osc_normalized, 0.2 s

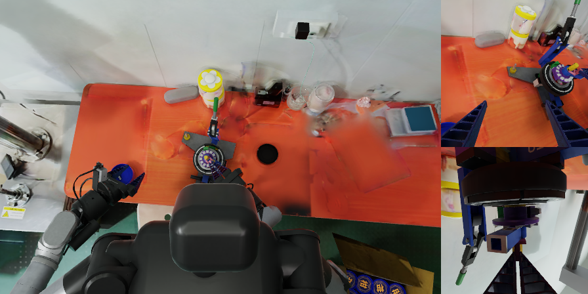R 326 -6 167, 78 61 -18, -63 76 -17, 6. L 292 268 212, 74 -54 -39, -44 -84 32, 79. Camera 41 -34 1244, 31 0 -95, -1 -100 0

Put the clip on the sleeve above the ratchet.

[0.014, 0.011, 0.002, 0.000, 0.000, 0.000, 1.00, 0.000, 0.000, 0.000, 0.000, 0.000, 0.000, -0.53]
